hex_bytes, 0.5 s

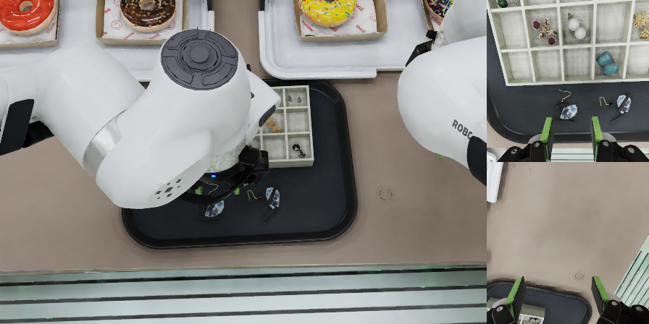R 250 756 353, 0 100 -1, 35 -1 -94, 83. L -41 808 281, 0 100 0, 100 0 4, 45. Camera 866, -1 93 37, 100 1 0

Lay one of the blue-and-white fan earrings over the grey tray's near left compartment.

8487CE7FB81B8077DB00078979186E80080080075F
